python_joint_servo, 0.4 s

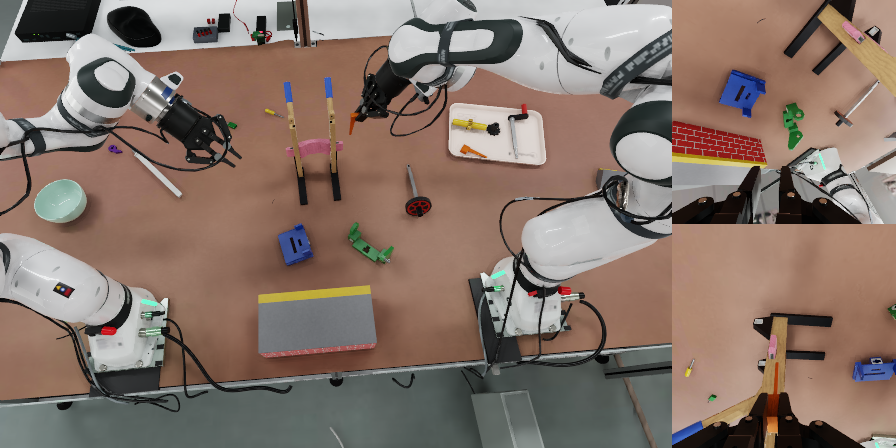R joints 6 -6 31 -134 45 139 90, 405 -126 260, -1 52 -86, -99 -10 -4, 12. L joints -30 -22 0 -149 -53 117 -38, 276 190 292, -30 -66 -69, 68 -65 32, 20. Camera -264 -18 1050, 42 -2 -91, -8 -100 -1
right.servo_j([0.098, -0.106, 0.543, -2.334, 0.789, 2.433, 1.567])
right.gripper.move(0.012)
left.servo_j([-0.515, -0.386, 0.002, -2.595, -0.926, 2.034, -0.664])
left.gripper.move(0.020)

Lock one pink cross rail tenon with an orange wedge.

right.servo_j([0.128, 0.086, 0.581, -2.244, 0.667, 2.547, 1.722])
right.gripper.move(0.000)
left.servo_j([-0.515, -0.369, 0.002, -2.582, -0.926, 2.034, -0.664])
